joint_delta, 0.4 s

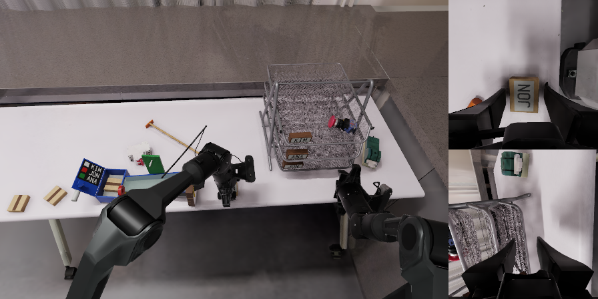R joints -16 99 -27 -8 -41 95, 384 -390 66, 85 -18 -49, -48 10 -87, 32. L joints -41 137 -110 -7 57 55, 386 -47 16, 9 -19 -98, -99 2 -10, 59. Camera 7 -2 773, 57 -4 -82, -4 -100 1

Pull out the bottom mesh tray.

R503537451508498495499 L500471493507541494501
